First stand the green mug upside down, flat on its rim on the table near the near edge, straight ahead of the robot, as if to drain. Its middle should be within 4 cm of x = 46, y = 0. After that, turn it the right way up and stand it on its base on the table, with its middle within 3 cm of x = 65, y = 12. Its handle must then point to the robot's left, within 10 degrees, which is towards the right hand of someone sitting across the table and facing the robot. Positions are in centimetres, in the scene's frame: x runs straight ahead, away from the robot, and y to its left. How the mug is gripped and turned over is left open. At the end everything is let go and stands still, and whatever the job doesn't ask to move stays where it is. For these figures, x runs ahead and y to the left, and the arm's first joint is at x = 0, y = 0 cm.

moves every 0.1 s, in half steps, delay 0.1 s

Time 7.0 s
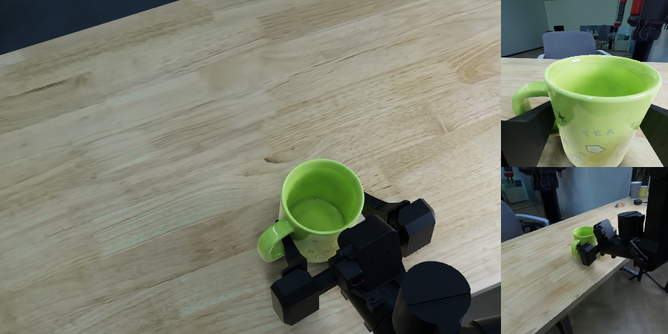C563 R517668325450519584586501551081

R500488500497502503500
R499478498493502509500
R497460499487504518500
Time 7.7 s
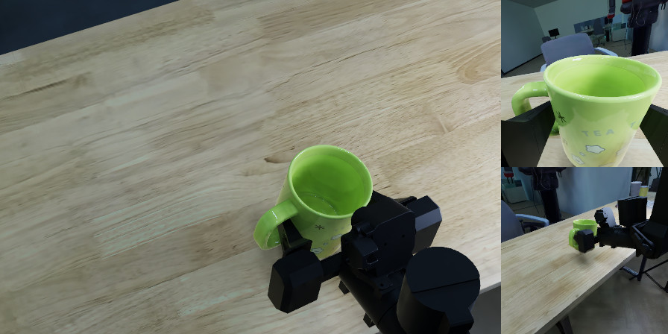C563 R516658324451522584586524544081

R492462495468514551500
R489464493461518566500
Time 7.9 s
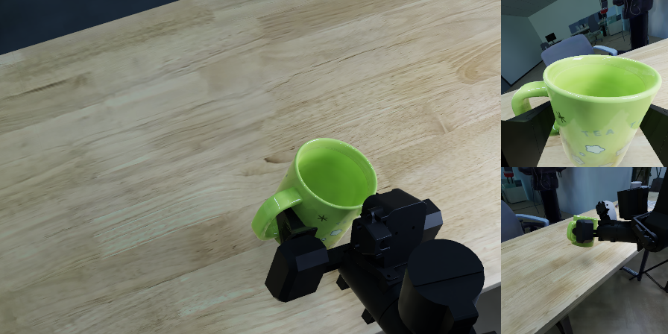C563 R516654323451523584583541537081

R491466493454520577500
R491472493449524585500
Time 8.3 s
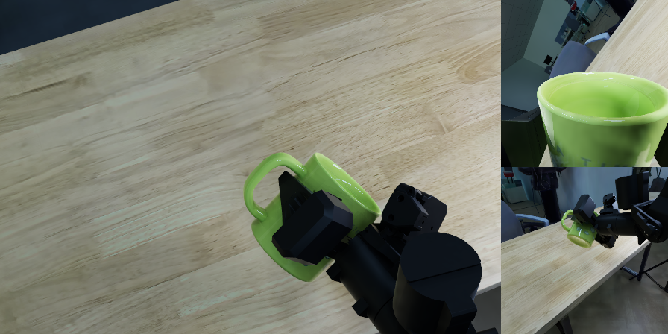C563 R514649322453526584552585503078

R490484491447528586500
R492494490449528585500
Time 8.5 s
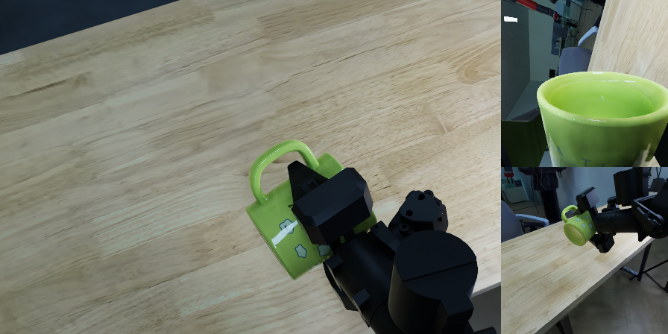C563 R513647321454528584523595481078

R490498491451528585500
R490508491451530585500
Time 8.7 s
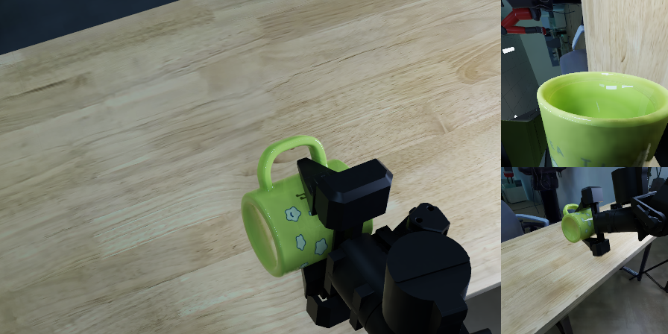C563 R513647320455530584493593463078

R488514492449534585500
R488520492452532582500
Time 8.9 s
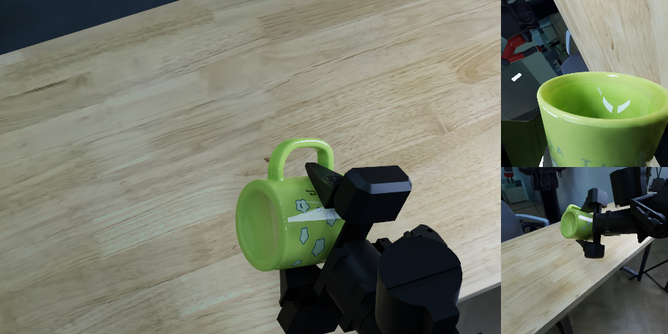C563 R512649319456532584462578450078

R490520491455532579500
R493522492463526565500
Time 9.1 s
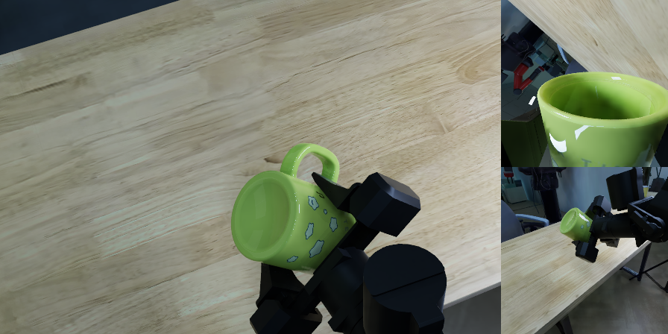C563 R511652317457534584437555445078

R492520495471522554500
R494520496479518540500
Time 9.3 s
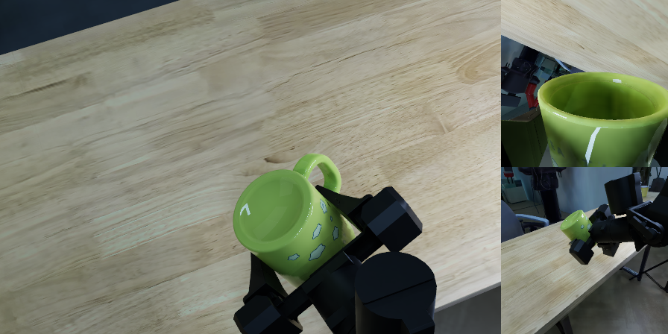C563 R510654316458536583422533447078

R495522498482514532500
R496524500486512526500
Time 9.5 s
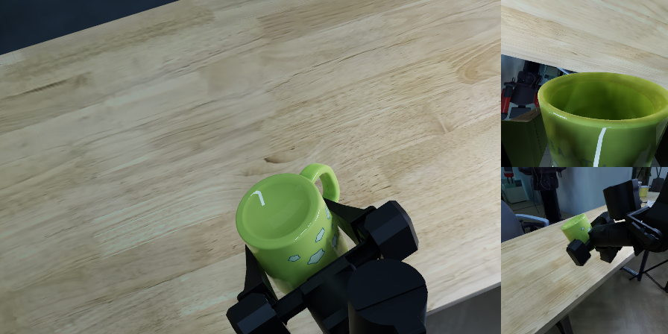C563 R509657316459537583415518450078

R496524500488510524500
R496514501492508518500
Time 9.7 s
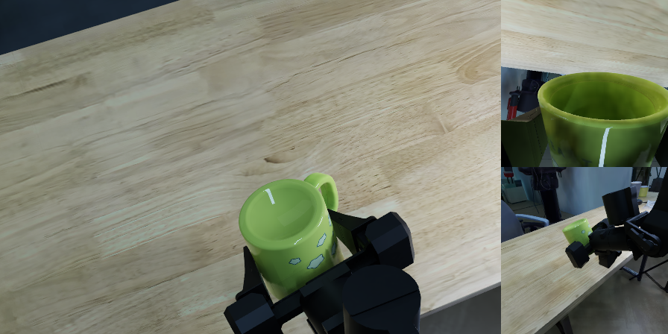C563 R509660315459538583412509453078

R496510501496506512500
hold
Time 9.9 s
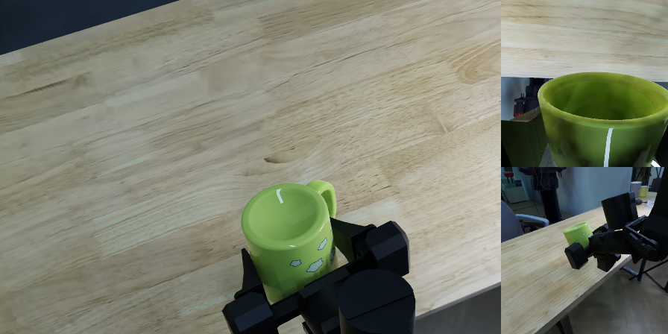C563 R509662315459539583411502455078

R499496503
R499492503
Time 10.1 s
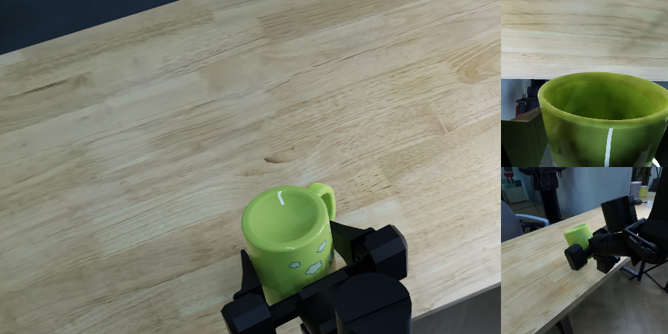C563 R509663315460539583410501456078

R499492503
R499494503
R499494503
R499496503
R499496503
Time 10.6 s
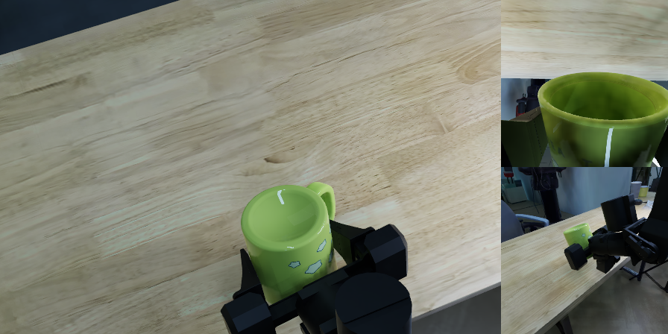C563 R509663315460538583410501456078

hold
hold
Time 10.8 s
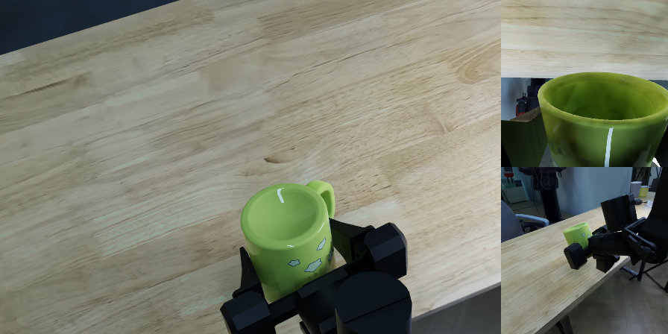C563 R509662315460538583410501456078

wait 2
R502506499497500499500
R501512497494500496500
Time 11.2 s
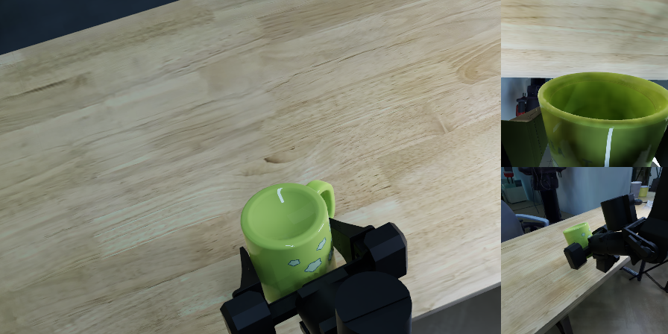C563 R509662315460538583410501456078

R501524497489500493500
R504530499487500494500
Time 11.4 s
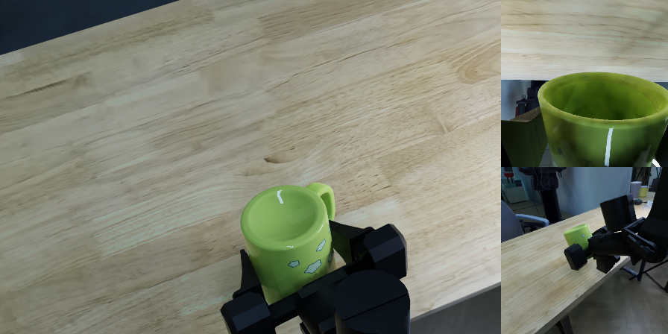C563 R509664315460541582410501456078

R501530497489498493500
R500530496490498495500
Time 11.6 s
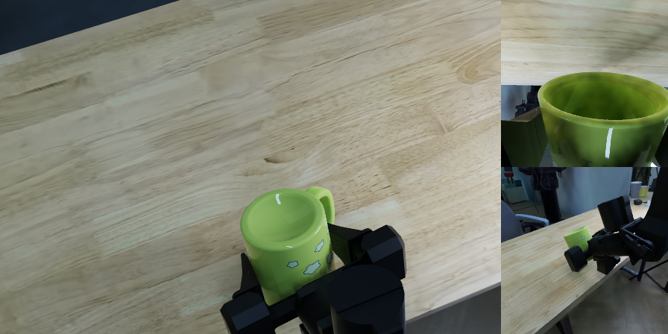C563 R509667315461545580410501456078

R502522499495500498500
R502516499
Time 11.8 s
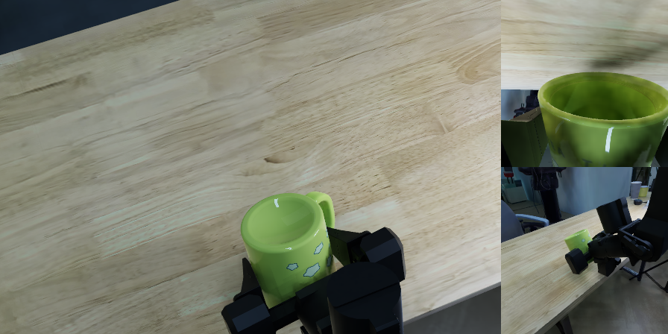C563 R509669314461548579410501456078

R500510500
R499510498
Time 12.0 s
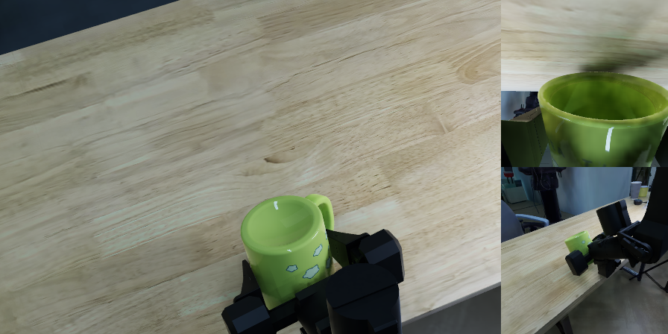C563 R509670314461548579410501455078

R499508498
R501506497
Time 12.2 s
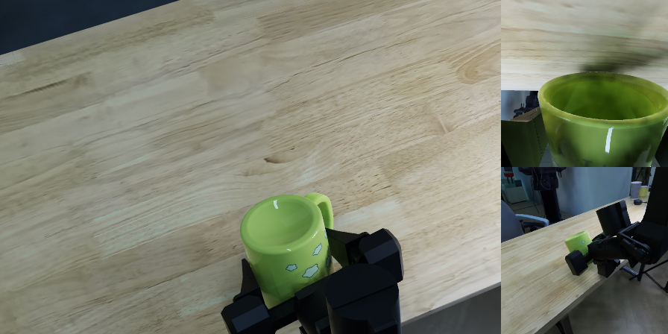C563 R509670315461547579410501455078

R501506497
R501506497
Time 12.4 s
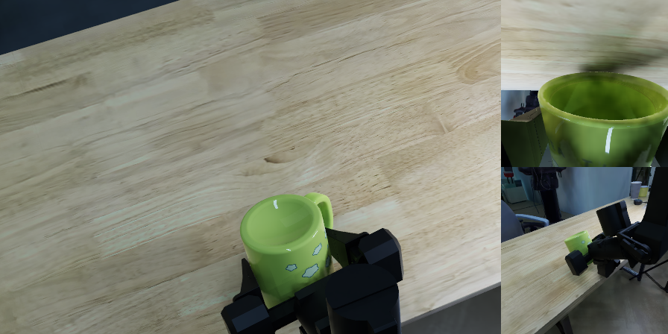C563 R509670315461547579410501455078

R501506497
R502504499
hold
R499504498
R501502497497500499514
R501500497497500499509
R500500496497500499507
